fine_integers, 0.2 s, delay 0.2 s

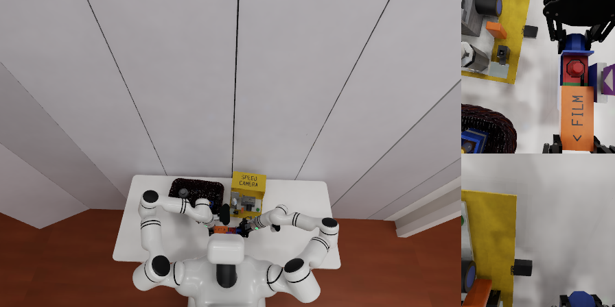R 256 -55 81, -3 50 -87, -100 -4 1, 28. L 250 80 102, -1 -9 -100, -100 -5 1, 39. Camera -96 -8 1435, 52 1 -85, 4 -100 1
25555,-5470,8134,-19754,18962,5319,2797,25006,8017,10200,22260,-21090,916,3884

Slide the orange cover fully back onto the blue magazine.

25578,-5519,8133,-19761,18956,5336,19,25121,4278,10245,22183,-21113,985,0
